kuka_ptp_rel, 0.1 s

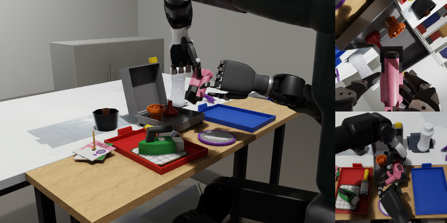R joints -26 -11 64 -29 -138 5 48, 383 29 136, 95 1 -31, 18 79 59, 33, tips 21 69 204, 17 121 202, 3 69 135, -20 76 137, -43 84 138. L joints -104 20 -104 32 -37 -3 -51, 433 1 163, -62 7 -78, 60 -60 -53, 41, tips 6 82 186, 9 144 182, 20 97 133, 42 104 129, 65 111 125. Camera -164 746 349, 67 -68 -29, -72 -70 0

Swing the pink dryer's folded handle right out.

R: PTP_REL {A1 -0.26, A2 -0.03, A3 -0.26, A4 0.53, A5 0.39, A6 0.27, A7 -0.40}
R: GRIP(39.5)
L: GRIP(0.0)
